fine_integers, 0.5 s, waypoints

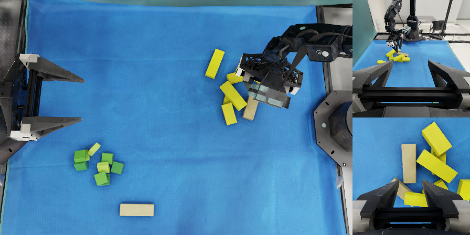R 98 -223 52, -20 7 -98, 32 95 0, 42. L 0 181 278, 0 -99 -10, -100 -1 1, 68. Camera -158 8 801, 23 -2 -97, 0 -100 2
9826,-22253,5238,-4814,-28962,-518,4241,-8,18117,27791,12929,-12742,11543,6759

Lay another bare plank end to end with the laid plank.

8843,-22226,1524,-4738,-28934,-516,4156,-8,18115,27809,12923,-12717,11542,6760
